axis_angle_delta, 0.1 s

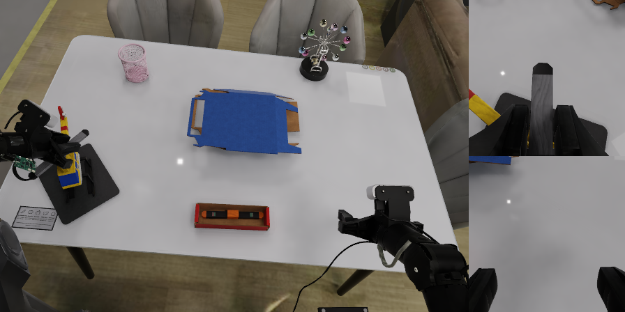R 248 -278 196, 62 3 -78, 5 -100 0, 74. L 402 399 151, 56 -38 -73, -56 -83 0, 18. Camera 6 47 814, 51 -6 -86, 3 -100 9

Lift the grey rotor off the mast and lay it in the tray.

right position: 0.0 0.0 0.0; gripper: 7.5
left position: 0.0 0.0 1.0; rotation: 0.80 -0.06 0.60 0.2; gripper: 1.3
